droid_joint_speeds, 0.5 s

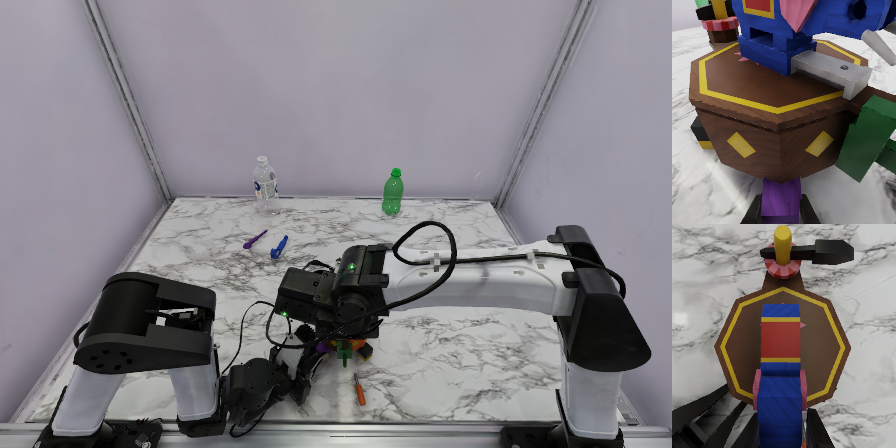R joints 77 114 97 -66 29 75, 174 -22 135, 51 0 -86, 0 -100 0, 22. L joints -79 124 25 81 -32 -11, 168 31 24, 68 -68 -26, -71 -71 0, 22. Camera -174 1 659, 77 -1 -64, 0 -100 1

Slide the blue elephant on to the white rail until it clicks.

[0.00, 0.00, 0.00, 0.00, 0.00, 0.00, 0.88, 0.00, 0.00, 0.00, 0.00, 0.00, 0.00, 0.87]
